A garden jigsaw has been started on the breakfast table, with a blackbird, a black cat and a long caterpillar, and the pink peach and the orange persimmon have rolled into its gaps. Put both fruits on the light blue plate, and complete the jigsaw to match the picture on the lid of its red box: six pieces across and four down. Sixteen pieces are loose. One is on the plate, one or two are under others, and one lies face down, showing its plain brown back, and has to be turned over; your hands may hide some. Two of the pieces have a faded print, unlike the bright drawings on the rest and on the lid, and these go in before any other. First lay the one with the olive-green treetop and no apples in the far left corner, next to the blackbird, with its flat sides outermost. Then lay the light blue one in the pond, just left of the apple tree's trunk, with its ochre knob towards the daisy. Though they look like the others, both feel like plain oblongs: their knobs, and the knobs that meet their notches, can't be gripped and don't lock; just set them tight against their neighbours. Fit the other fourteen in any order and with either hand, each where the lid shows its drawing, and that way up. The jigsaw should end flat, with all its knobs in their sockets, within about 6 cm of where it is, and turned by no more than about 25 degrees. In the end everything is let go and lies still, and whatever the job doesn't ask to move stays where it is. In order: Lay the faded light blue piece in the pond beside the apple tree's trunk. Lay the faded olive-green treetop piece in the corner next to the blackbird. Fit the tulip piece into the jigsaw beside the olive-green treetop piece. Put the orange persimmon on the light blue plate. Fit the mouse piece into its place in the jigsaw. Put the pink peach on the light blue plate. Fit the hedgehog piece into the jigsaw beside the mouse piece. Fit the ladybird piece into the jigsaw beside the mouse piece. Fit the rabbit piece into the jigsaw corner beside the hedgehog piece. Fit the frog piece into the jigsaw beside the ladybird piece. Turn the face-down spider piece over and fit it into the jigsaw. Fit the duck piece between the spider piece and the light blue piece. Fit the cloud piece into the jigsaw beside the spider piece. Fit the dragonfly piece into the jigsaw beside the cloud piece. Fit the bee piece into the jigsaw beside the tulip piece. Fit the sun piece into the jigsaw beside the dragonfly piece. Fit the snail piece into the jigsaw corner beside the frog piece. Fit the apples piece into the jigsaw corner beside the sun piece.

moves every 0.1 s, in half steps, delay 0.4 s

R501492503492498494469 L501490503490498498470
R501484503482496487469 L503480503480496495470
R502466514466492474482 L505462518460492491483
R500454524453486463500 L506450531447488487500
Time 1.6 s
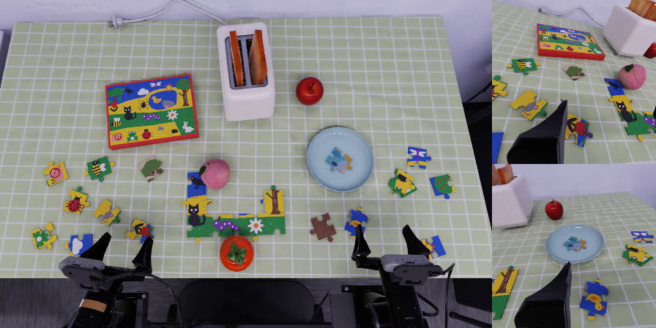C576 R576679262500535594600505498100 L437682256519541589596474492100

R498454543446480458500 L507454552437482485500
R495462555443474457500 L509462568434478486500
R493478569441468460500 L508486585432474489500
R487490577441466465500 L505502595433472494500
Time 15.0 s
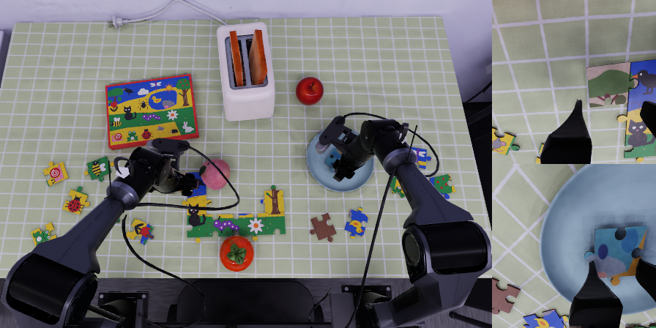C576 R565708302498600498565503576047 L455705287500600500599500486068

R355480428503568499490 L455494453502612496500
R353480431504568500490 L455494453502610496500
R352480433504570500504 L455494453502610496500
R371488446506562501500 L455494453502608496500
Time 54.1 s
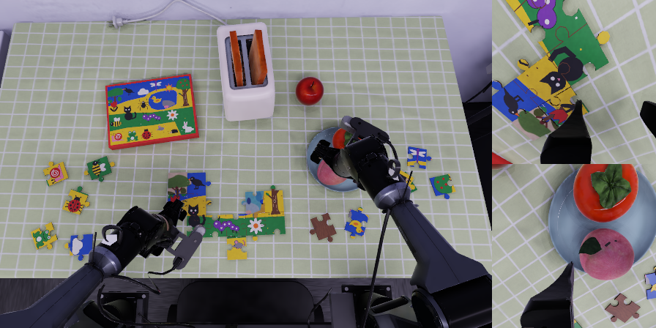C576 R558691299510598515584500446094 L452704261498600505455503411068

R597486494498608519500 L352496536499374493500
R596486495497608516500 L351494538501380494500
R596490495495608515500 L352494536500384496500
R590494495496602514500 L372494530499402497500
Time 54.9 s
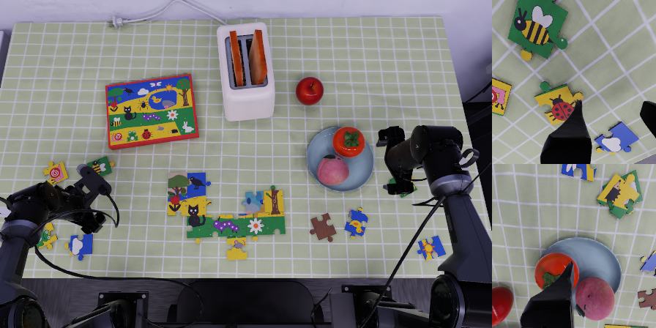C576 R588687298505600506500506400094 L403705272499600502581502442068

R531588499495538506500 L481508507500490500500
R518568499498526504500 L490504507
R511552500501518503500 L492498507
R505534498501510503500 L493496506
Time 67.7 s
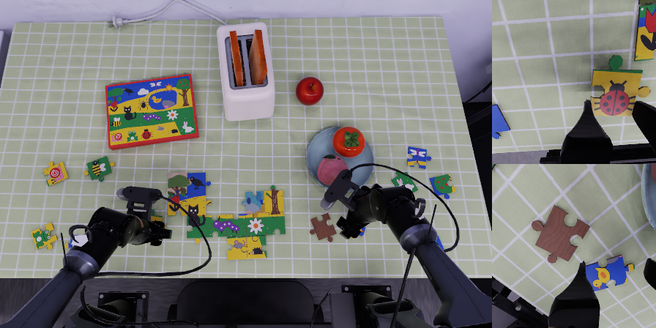C576 R570705271499600501566500575068 L445704258500600499600500491049

R610502528497526503500 L611496469501476498500
R575506514497516503500 L575510479501480498500
R548510506494510504500 L550522486500486500500
R523514497494504504500 L527524493501490498500
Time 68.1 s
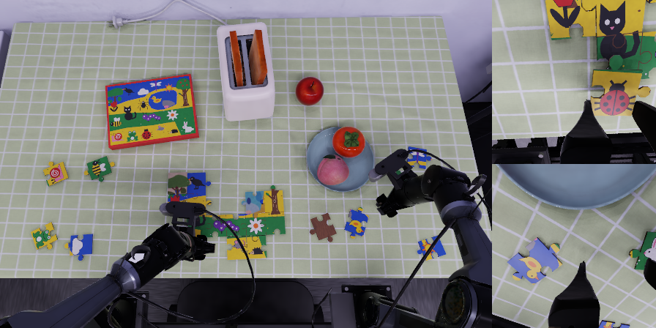C576 R596705281500600503585498553068 L470705250500600500600500496049

R511514494496502505500 L519518497502494496500
R503510493 L514506502504496495500
R501506494 L508502501
R500504496
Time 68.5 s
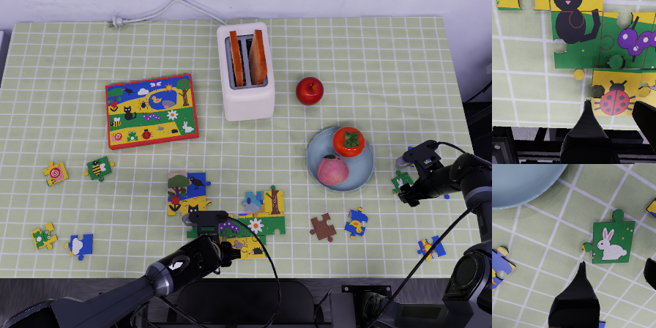C576 R609706286501600503590498544068 L482707246499600499600501505049

R501502494
R499502493
R499502493
R500502496
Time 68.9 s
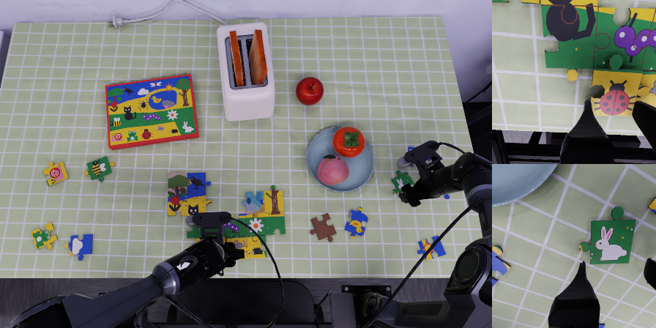C576 R610707285500600501590500544068 L484709246500600500600500506049

R500502496
R499502497
hold
hold
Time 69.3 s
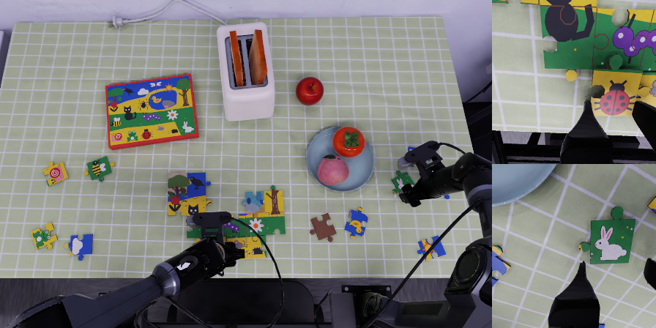C576 R610707285499600501590500544068 L484709247500600501600500507049

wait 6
R497510497498498499500 L499502497
R496520494498496499500 L500504496
R498524495 L502504496500502500500
R498524499 L502506496
R502518505503496497500 L501504498
R501514507503496497500 L501506498
R501508507503496497500 L501504498
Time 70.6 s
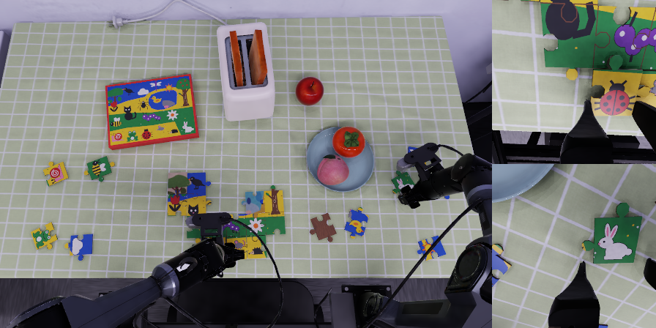C576 R610709284498600499590502544068 L484709246500600501600500507049

R502506505 L499504497
R502506505 L499506497
R502506505 L498506499
R502506505 L498504499
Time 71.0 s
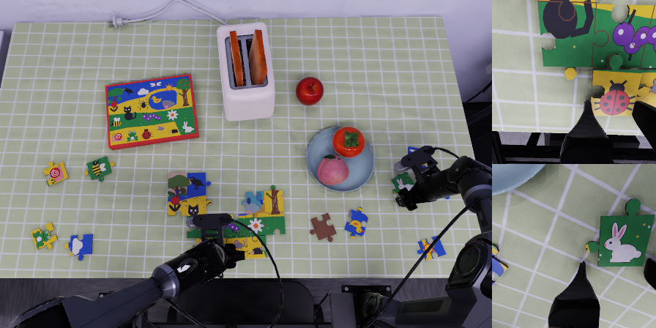C576 R609712283498600499590503545068 L484710246501600501600499506049

R500506504 L498504499
R502506505
R500506504
R499504502
R499504502
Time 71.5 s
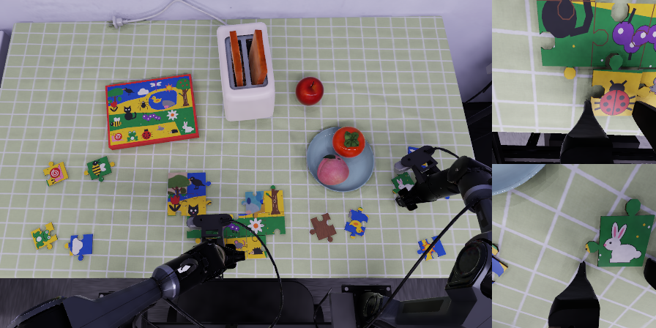C576 R609712283498600499589502545068 L484710246501600501600499506049

R499504502
R499504502
R500504500
hold
hold
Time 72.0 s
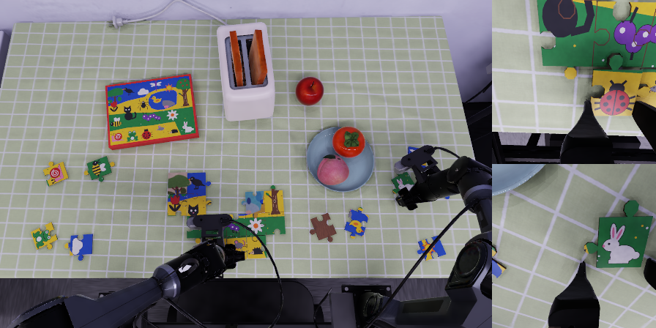C576 R610712284498600500589502545068 L484710245501600501600499506049

R500502500500500500475 L500500500500500500514
R500500500500500500475 L500500500500500500509
R497500497498500499485
R497500497497500501494
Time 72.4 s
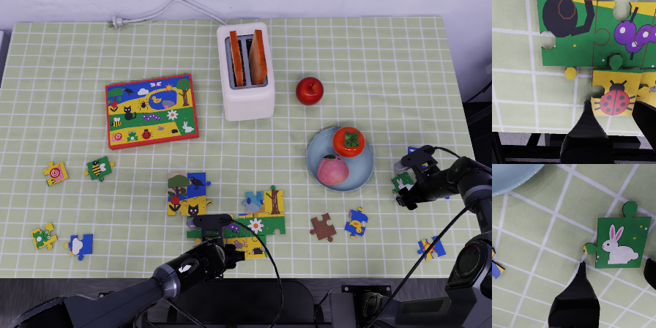C576 R610712284499600500589501545068 L484710245501600501600499506049

R496500494497500501494
R496500494497500501494
R496500494497500501504
R496500494
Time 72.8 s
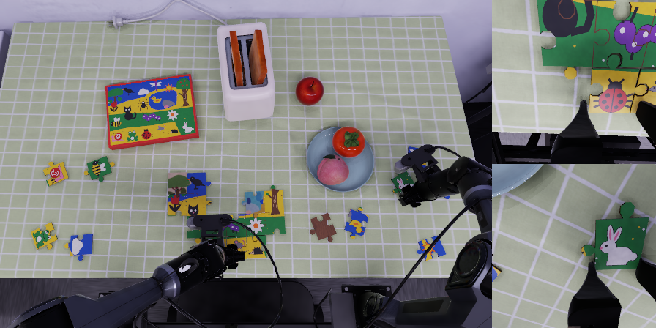C576 R610712285499600502589500545049 L484710245501600501600499506059

R497500497
hold
R496484498 L493482501500504500511
R493466497500502500500 L487466501500508500511
R479444488500508500500 L456462504499522502506
R467426485500514500500 L427464506498536504500
R445440477503522499500 L382478508498550505500
R425462466503528499500 L354488506495560506500
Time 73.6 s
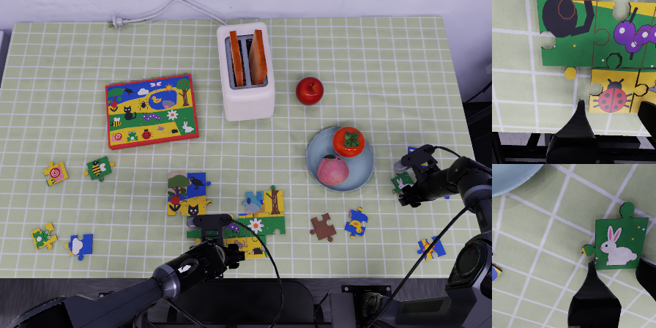C576 R610712284499600501589500546049 L484709245501600501600499505066

R400480455503534499500 L339494506495556506500
R384486450503536499500 L339496506496550505500
R377486451505534498500 L339496506496536505500
R375486452505530498500 L341496507495528502500
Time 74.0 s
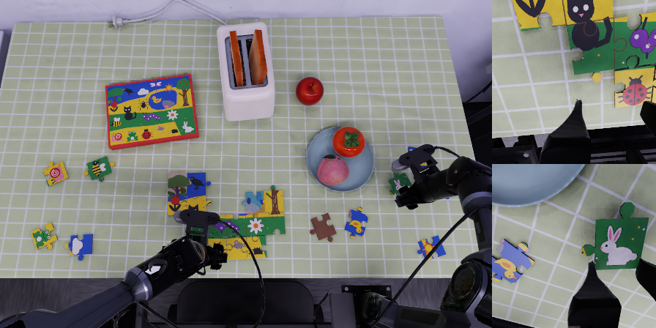C576 R603704281498600500592501539049 L471705248500600502599500486069

R376488455507524499500 L341496507495520502500
R375488456509520500500 L342496505497516503500
R373488456509514500500 L344496506497520503500
R371488455509512500500 L343496508497524503500
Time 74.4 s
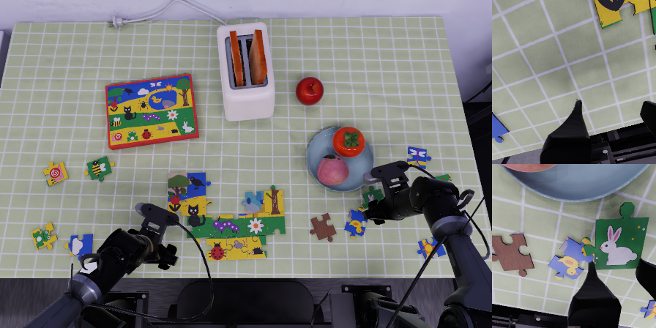C576 R582703270498600497597503524049 L444705250497600500593503464069

R369488456508510501500 L342496514497538503500
R367488455508510501500 L337494521497548503500
R365488454507514503500 L334494523497562503500
R360488456509518504500 L333494521495572502500
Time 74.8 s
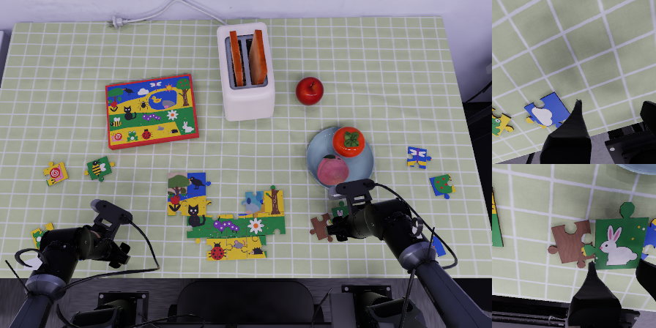C576 R561703260500600496599501517049 L417705250495600497590503457069

R375502465506520505500 L354496517495570502500
R392516473506522505500 L375496514495564502500
R421526486506518505500 L414500510497548501500
R438528496506514507500 L440502506497534501500
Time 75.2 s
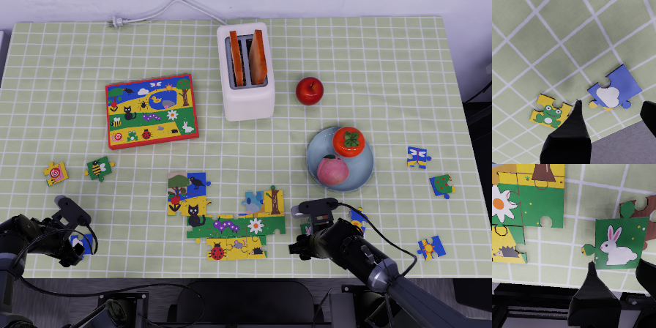C576 R540703250502600497599498514049 L391705253494600495577501436069

R458520505506508507500 L468506503498520499500
R469512510506504507500 L480508504500512500500
R477500512506504507500 L488504503
R482494511504502506500 L489500504
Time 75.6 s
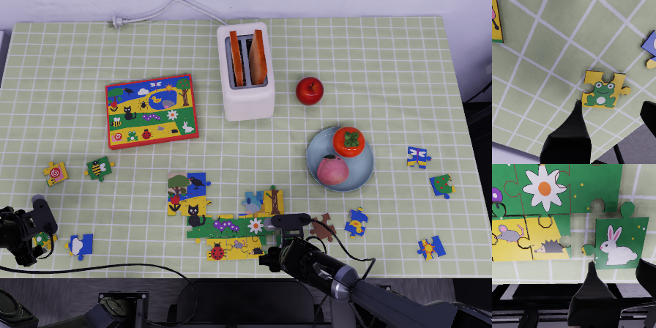C576 R526707244503600498600497504049 L372705255491600495552501415069

R484492510504502506500 L491496505
R484492510504502506500 L492496503
R486492511504502506500 L492496503
R486492511504502506500 L492496503
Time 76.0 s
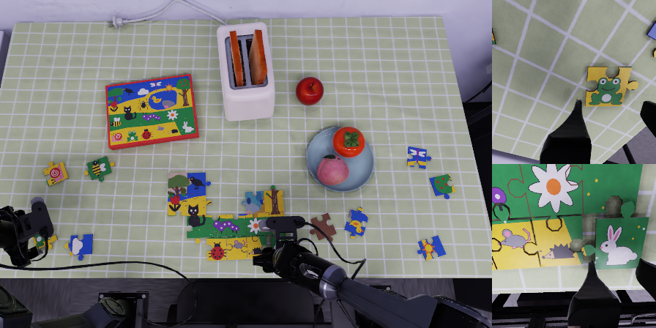C576 R523710243503600499600497502049 L370707254492600494547499412069

R487492509 L495496502
R490492508 L497496503
R493494506
R497496503
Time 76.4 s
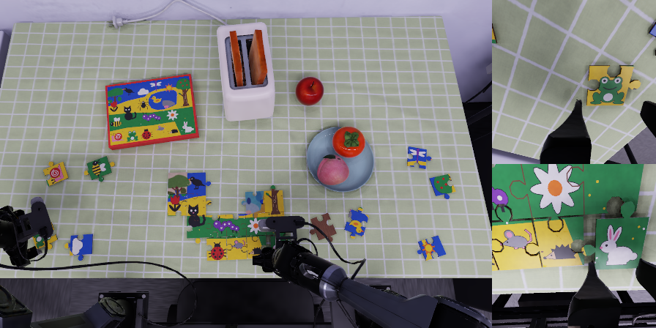C576 R523710244502600499600498501049 L370707255492600495546499411069

hold
hold
hold
hold
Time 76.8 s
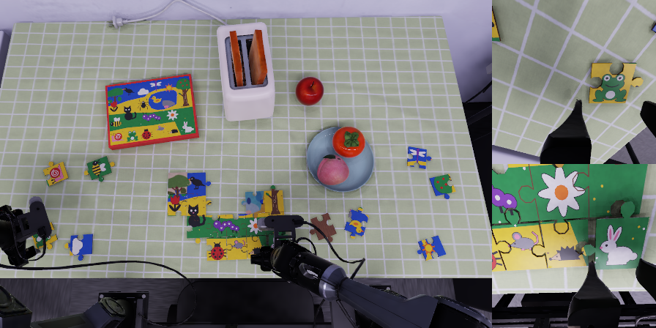C576 R522710244500600500600500501049 L369707255491600495546500411069

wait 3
R498502499 L501510498
R498502499500498500500 L501520498500498500500
R496504500 L502528496
R496506498 L505532494
R496506498499498497500 L509528491
R499508497 L509522491
R501508498 L508514493
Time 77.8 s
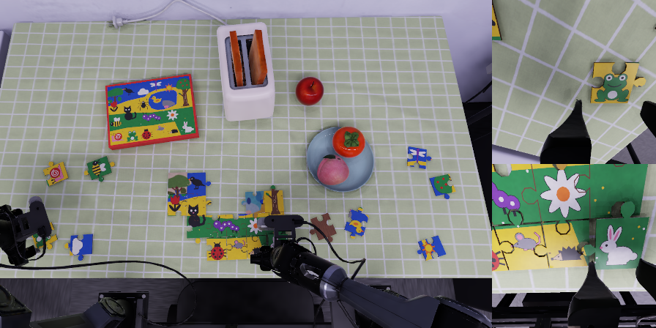C576 R521710245500600501600500501049 L368708255491599496546501411069

R503508497 L508510493
R503508497 L509508491
R502508496 L508508493
R502506496 L509508491
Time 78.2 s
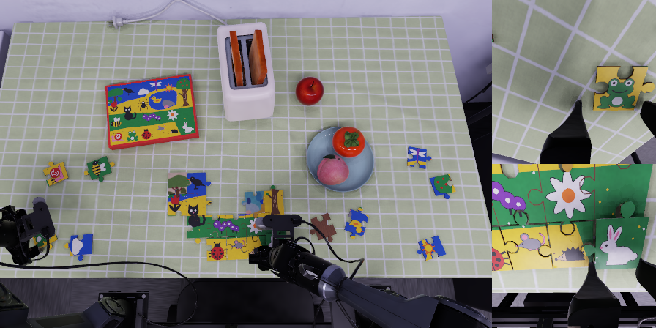C576 R520709245499600501600501501049 L368711255490599496546501411069

R501504498 L508506493
L504504495
L503502497
L503502497
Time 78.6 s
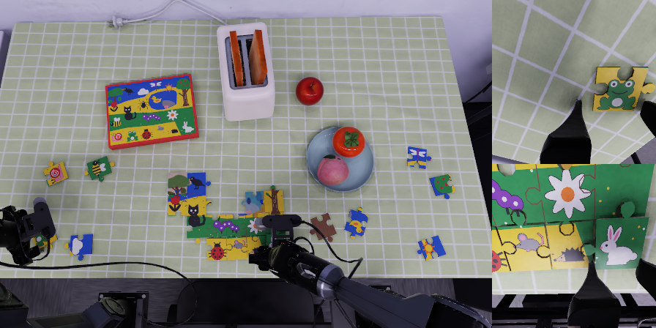C576 R521710245500600501600500502049 L368711255491599496546501411069

L503502497
L503502497
L503502497
hold
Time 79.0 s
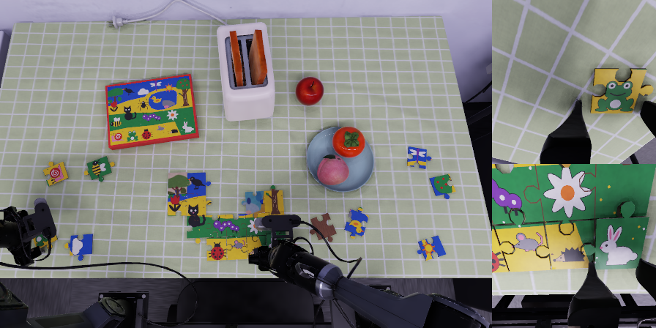C576 R521711245500600501600500502049 L369711255491600496547500412069

hold
L503502499498500499474
R501500498500498500500 L501502498500500500474
L500502500500500500485
L499500502500500500494
L499498502500500500494
R502500496 L500500500500500500494
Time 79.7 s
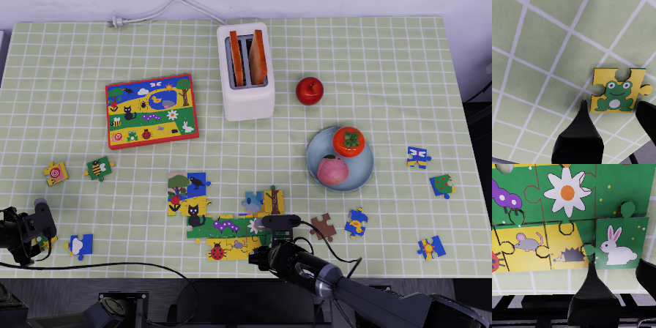C576 R521711245500600501600500502049 L369711255491599495547500412053

L499500502500500500504
hold
hold
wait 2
R503500499
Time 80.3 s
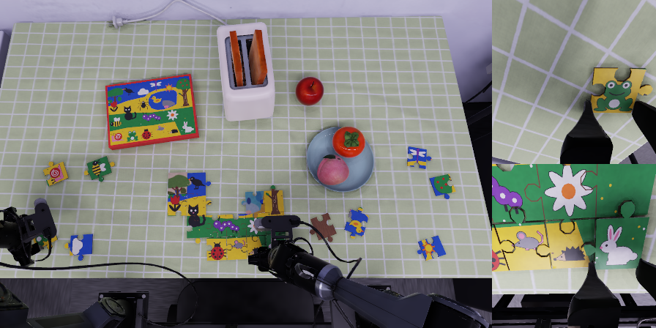C576 R521711244501600501600499502049 L369711255491599495547500412049

R504500500
R504500502500498500500
hold
hold
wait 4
